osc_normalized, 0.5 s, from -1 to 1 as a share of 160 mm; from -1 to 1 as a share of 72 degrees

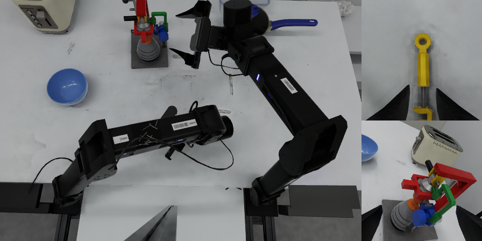R 428 -24 219, 37 87 -33, 86 -19 47, 87. L 187 -19 40, 25 38 -89, 84 -55 0, 27. Camera -10 -33 769, 31 -1 -95, 1 -100 1

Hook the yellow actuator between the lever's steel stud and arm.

[0.000, 0.000, 0.000, 0.000, 0.000, 0.000, -1.00, 0.001, -0.001, 0.000, 0.000, 0.001, 0.002, 0.41]
